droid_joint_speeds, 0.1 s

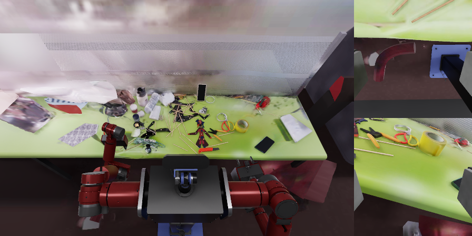R joints 52 -92 77 115 -51 -15 -154, 287 -431 122, 92 0 -38, 12 -95 29, 78. L joints -114 -90 105 -117 -10 139 -22, 381 431 139, 3 -2 -100, 0 -100 2, 78. Camera -191 32 1314, 57 0 -82, 0 -100 0

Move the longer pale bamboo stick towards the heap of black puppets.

[0.07, 0.17, -0.32, 0.12, 0.05, -0.39, -0.04, 0.00, 0.00, 0.00, 0.00, 0.00, 0.00, 0.00, 0.00, 0.00]
